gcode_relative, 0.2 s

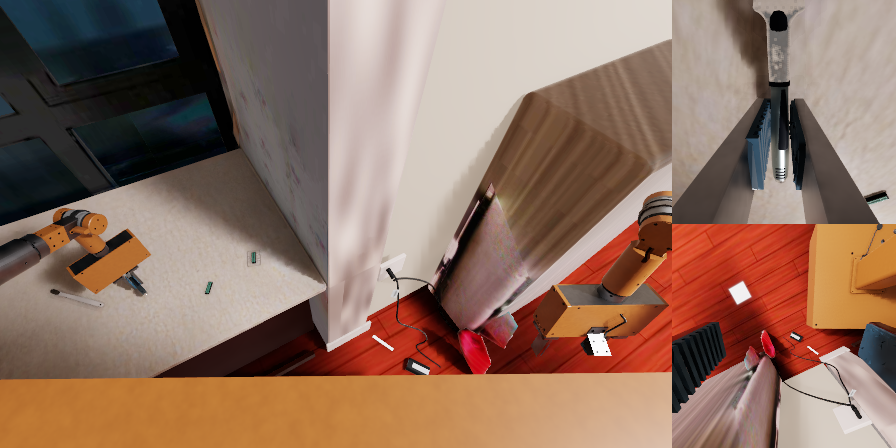R 228 -429 254, -24 1 -97, -1 100 1, 88. L 476 585 44, -4 -2 -100, 76 -65 -2, 12. Base. Camera 60 1 885, 59 0 -81, -1 -100 -1

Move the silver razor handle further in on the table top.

T2 G91 G1 X16.1 Y27.1 Z-1.7 A0.4 B-0.8 C-3.8 S0.0
